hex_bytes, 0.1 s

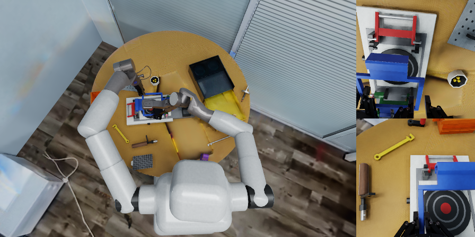R -144 1133 393, -59 80 -4, -9 -2 100, 10. L -196 1075 512, 15 99 5, -23 -2 97, 18. Camera 1227, 0 95 31, 100 0 0

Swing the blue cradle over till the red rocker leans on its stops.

800800800800800800FFF8748027A67DB7E0796BEA
